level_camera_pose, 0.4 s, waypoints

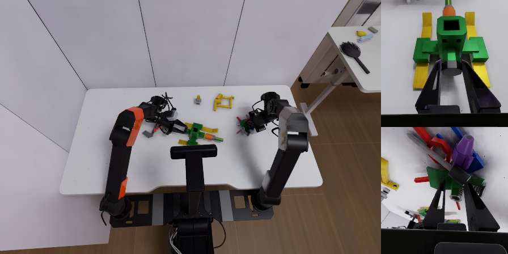R 304 894 510, -35 92 19, 36 32 -88, 25. L -19 877 475, 90 38 -24, -26 1 -97, 29. Camera 921, 1 87 49, 100 -1 0
R576723378465592519536532412025 L495719369590538476474501403029

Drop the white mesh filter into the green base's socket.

R575724377465592518537531412000 L495719369589539476474500403023
